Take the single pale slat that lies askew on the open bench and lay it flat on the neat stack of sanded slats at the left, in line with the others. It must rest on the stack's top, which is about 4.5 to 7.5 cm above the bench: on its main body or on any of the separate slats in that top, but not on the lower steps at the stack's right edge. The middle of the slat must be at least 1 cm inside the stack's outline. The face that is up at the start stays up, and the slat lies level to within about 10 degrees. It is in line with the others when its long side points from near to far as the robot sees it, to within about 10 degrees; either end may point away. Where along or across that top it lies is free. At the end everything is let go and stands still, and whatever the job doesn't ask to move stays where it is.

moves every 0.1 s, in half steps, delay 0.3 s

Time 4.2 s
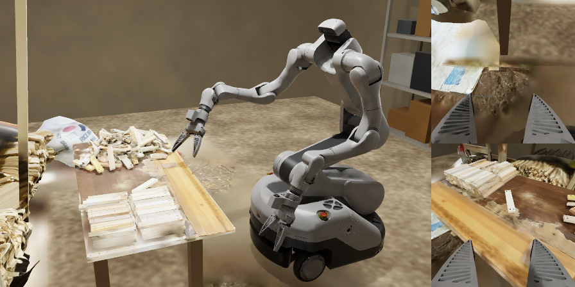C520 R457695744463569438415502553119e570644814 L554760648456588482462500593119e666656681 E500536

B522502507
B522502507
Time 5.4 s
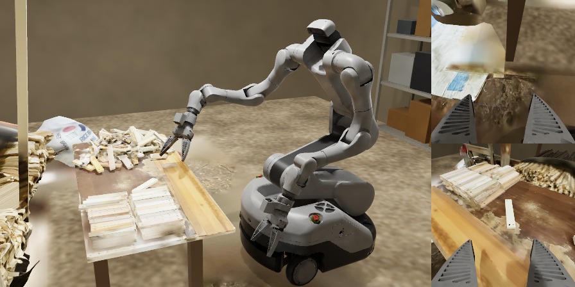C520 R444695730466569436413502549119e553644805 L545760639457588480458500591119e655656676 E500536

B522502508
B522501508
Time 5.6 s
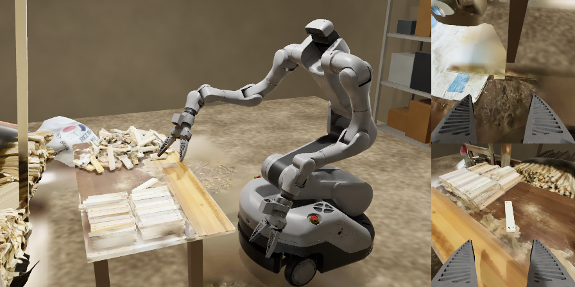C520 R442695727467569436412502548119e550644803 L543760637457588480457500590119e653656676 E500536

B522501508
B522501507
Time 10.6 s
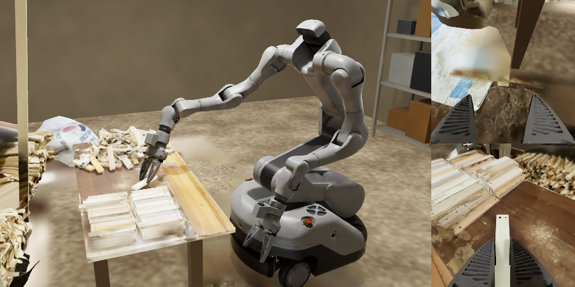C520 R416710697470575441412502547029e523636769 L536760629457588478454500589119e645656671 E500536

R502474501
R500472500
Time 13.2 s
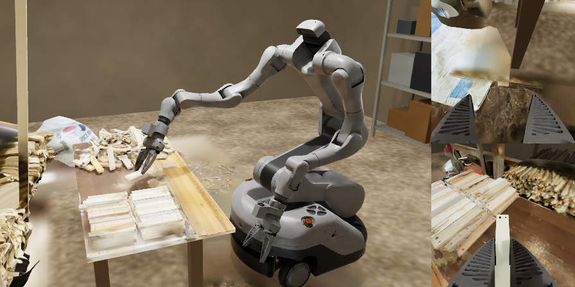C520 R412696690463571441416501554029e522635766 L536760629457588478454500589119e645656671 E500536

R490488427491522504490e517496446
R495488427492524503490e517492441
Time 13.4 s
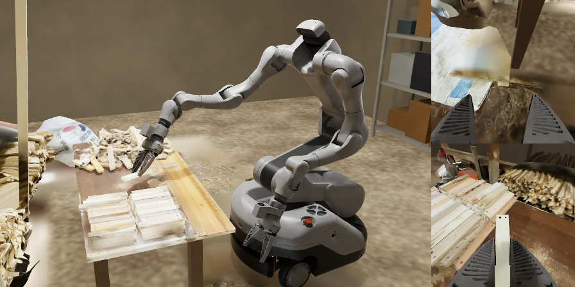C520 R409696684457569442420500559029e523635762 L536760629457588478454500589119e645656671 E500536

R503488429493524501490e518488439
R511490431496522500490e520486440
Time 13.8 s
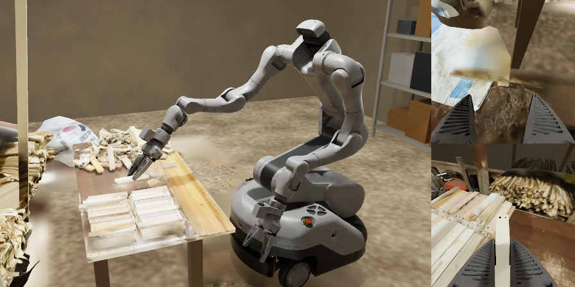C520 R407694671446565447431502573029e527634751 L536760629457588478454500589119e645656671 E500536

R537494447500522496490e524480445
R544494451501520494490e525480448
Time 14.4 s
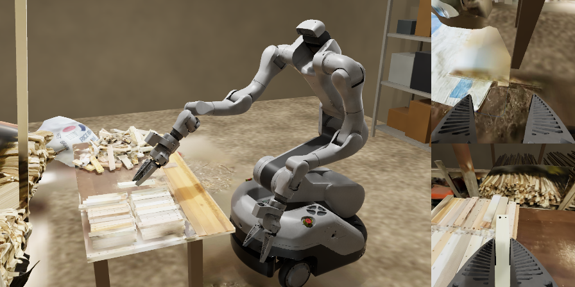C520 R416693657437568462452504587029e534629735 L536760629457588478454500589119e645656671 E500536

R546494477505510494490e519484472
R537492481505508496490e516486477
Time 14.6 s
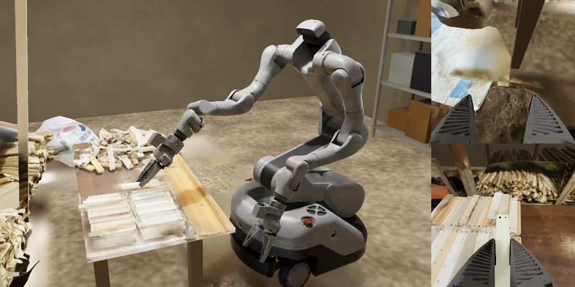C520 R420693654437570467457504590029e536627731 L536760629457588478454500589119e645656671 E500536

R528494485e513492484
R516496490502502501490e509498491
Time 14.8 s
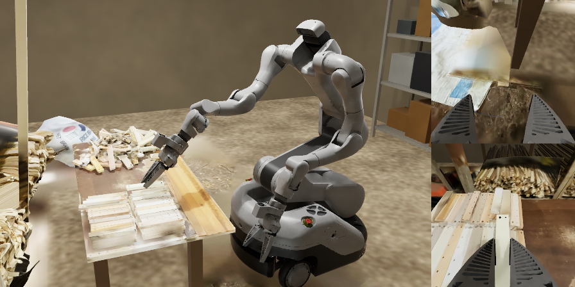C520 R425693652438573471461503592029e538626728 L536760629457588478454500589119e645656671 E500536

R507500499e505498496
R504502500
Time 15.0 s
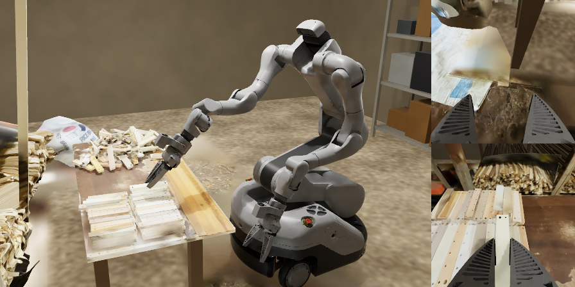C520 R429692651438574473463503593029e540624726 L536760629457588478454500589119e645656671 E500536

hold
hold
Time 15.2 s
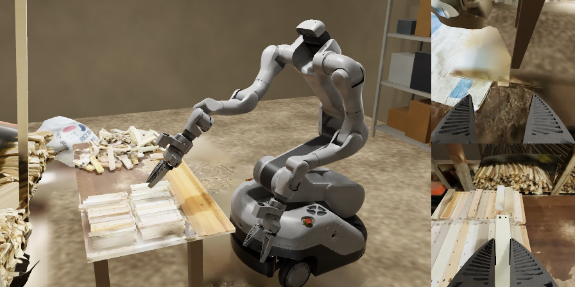C520 R430692650438574474464502593029e540624725 L536760629457588478454500589119e645656671 E500536

hold
hold
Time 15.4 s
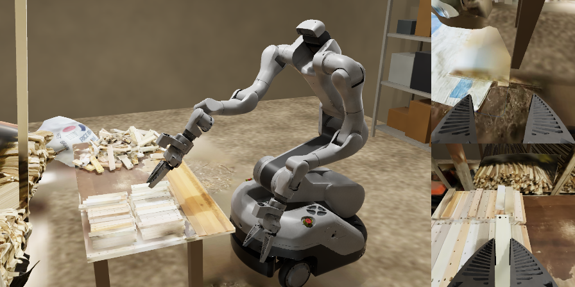C520 R430692650438574474464502593029e541624725 L536760629457588478454500589119e645656671 E500536

hold
hold
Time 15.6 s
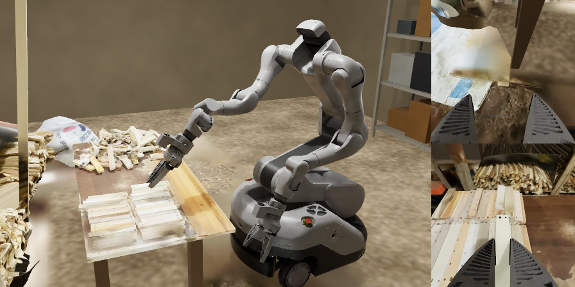C520 R430692650438574474464502593029e541624725 L536760629457588478454500589119e645656671 E500536

hold
R498512499
R499524497
R499532497499502497490
R496528498
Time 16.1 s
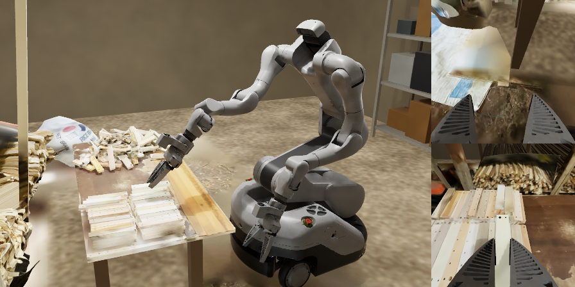C520 R430692650438574475464502593029e541624725 L536760629457588478454500589119e645656671 E500536

R496514495
R496506495
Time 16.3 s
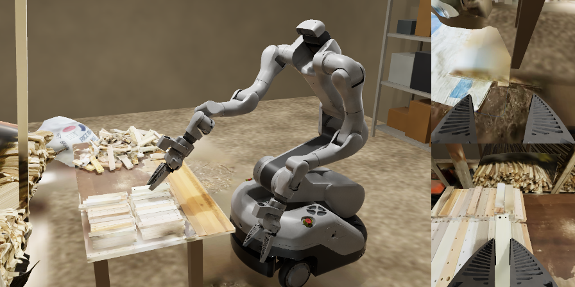C520 R431696650438574475464502593029e541624725 L536760629457588478454500589119e645656671 E500536

R497500496499498502526
R497496496499498502526e493502505
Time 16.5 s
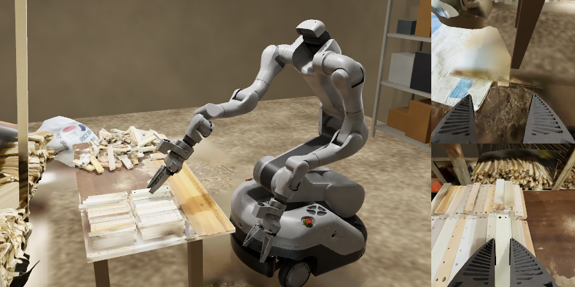C520 R430699650438575475465502594029e541623725 L536760629457588478454500589119e645656671 E500536

R498500499500500500522
R498502504
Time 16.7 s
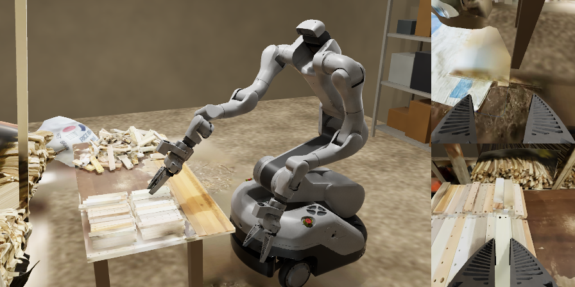C520 R430699650438574475465502594030e540623725 L536760629457588478454500589119e645656671 E500536

hold
hold
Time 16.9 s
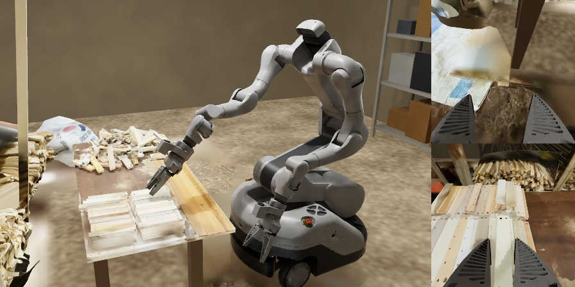C520 R430699649438574475464502593051e540624725 L536760629457588478454500589119e645656671 E500536

hold
R504488502500500500509
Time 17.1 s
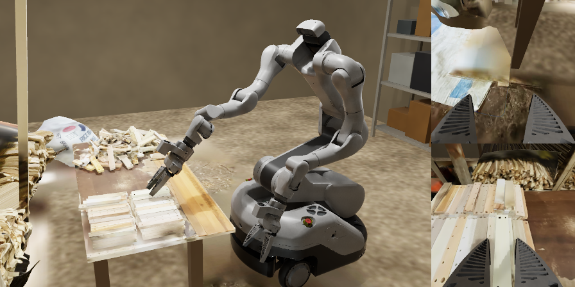C520 R430699650438574475465502594053e540624725 L536760629457588478454500589119e645656671 E500536

R507478504500500500509
R511480506501500498505
R512488506
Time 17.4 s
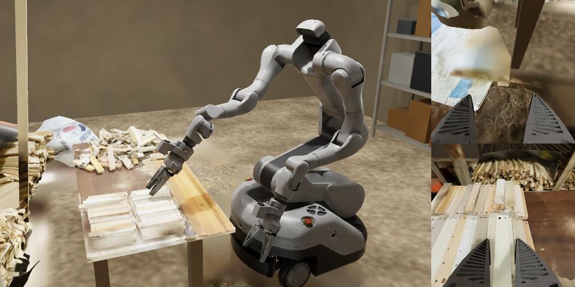C520 R430698649437574475465502594055e540624725 L536760629457588478454500589119e645656671 E500536

R514486503499500502509
R519484503498498504509
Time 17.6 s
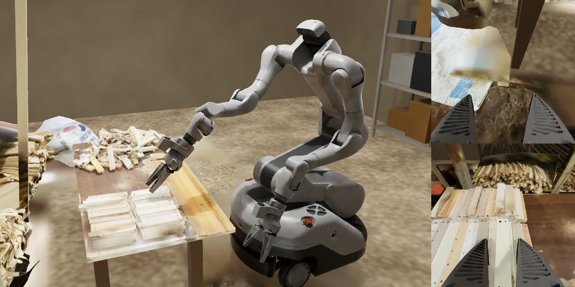C520 R430695650437574475465502594061e541624726 L536760629457588478454500589119e645656671 E500536

R521486504498498504500e517532520
R520486506500500504500
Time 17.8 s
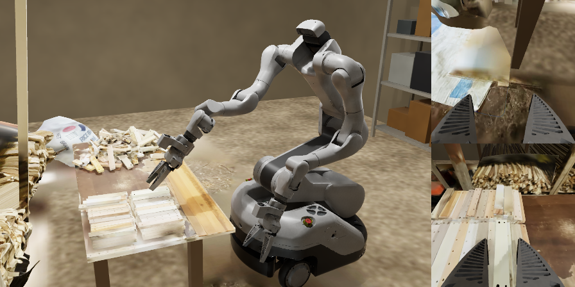C520 R431692650437573475465502594063e541625726 L536760629457588478454500589119e645656671 E500536

R515484510501500507500
R520484506499498506500
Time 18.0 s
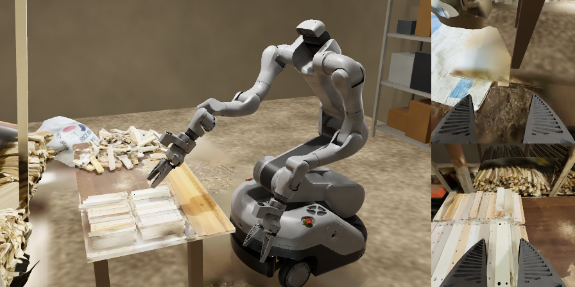C520 R432689650436572474465503594069e543628727 L536760629457588478454500589119e645656671 E500536

R519486507499498506500
R517488507499500506500
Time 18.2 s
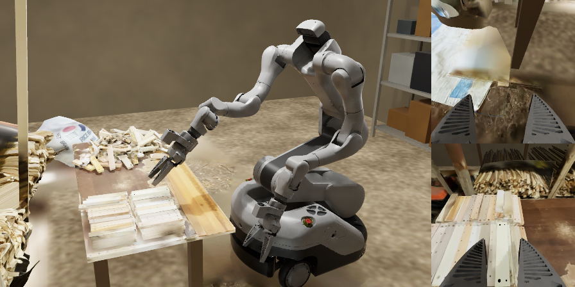C520 R433687651434570474465502594069e545630729 L536760629457588478454500589119e645656671 E500536

R512498506
R506504505
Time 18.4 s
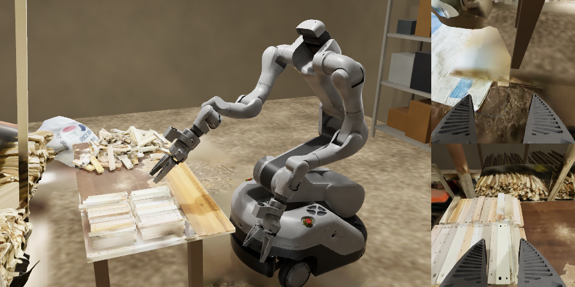C520 R435684651432568473465503594069e547633730 L536760629457588478454500589119e645656671 E500536

R503506504
R503506504
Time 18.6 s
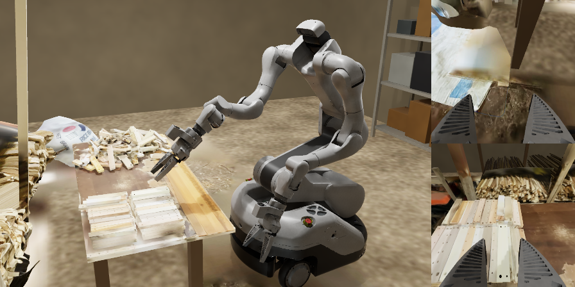C520 R436683651431567472465503594069e548634731 L536760629457588478454500589119e645656671 E500536

R504506502
R504506502
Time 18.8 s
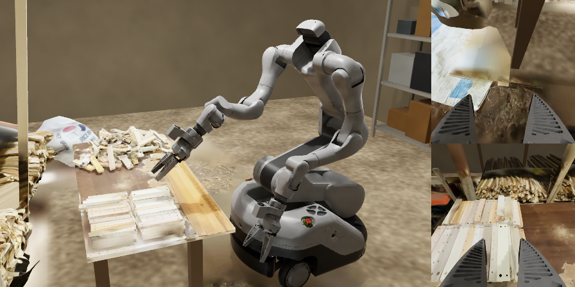C520 R436682651431567472465503594069e549635731 L536760629457588478454500589119e645656671 E500536

R502506501
R501504503
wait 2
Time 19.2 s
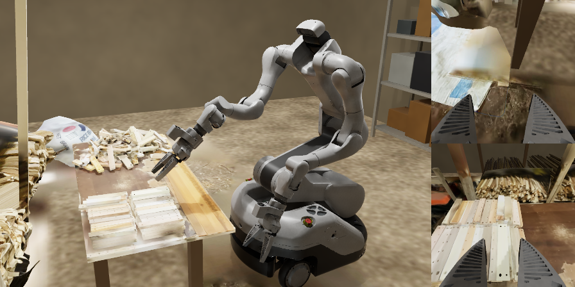C520 R436683652431567472465502594069e549635731 L536760629457588478454500589119e645656671 E500536

hold
hold
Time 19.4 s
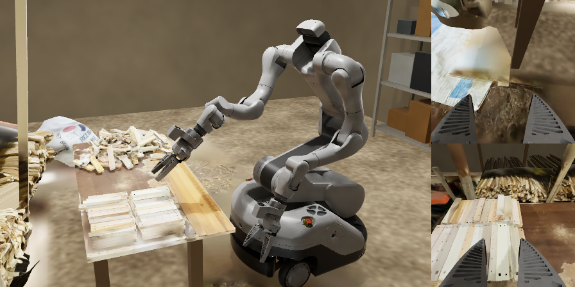C520 R436683652431567473465502594069e549635731 L536760629457588478454500589119e645656671 E500536

hold
hold
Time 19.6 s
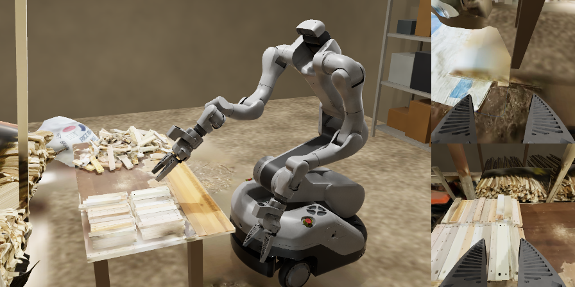C520 R436683652431567473465502594069e549635731 L536760629457588478454500589119e645656671 E500536

hold
hold
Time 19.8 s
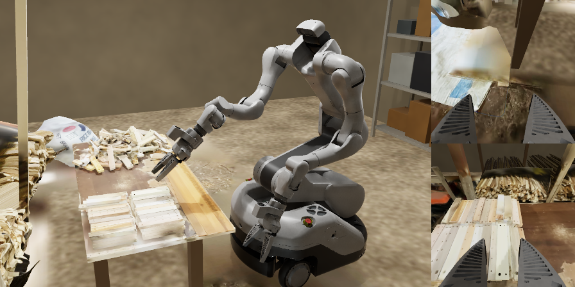C520 R436683652431567473465502594069e549635731 L536760629457588478454500589119e645656671 E500536

hold
hold
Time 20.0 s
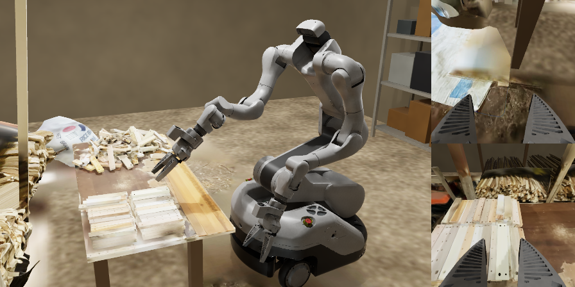C520 R436683652431567473465502594069e549635731 L536760629457588478454500589119e645656671 E500536

hold
hold
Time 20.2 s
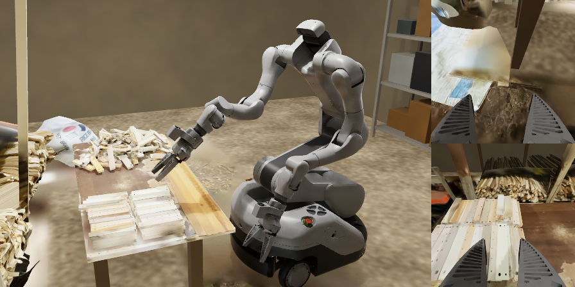C520 R436683652431567473465502594069e549635731 L536760629457588478454500589119e645656671 E500536

hold
hold
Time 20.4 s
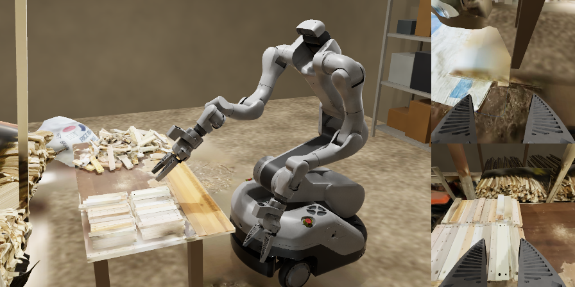C520 R436683652431567473465502594069e549635731 L536760629457588478454500589119e645656671 E500536

done
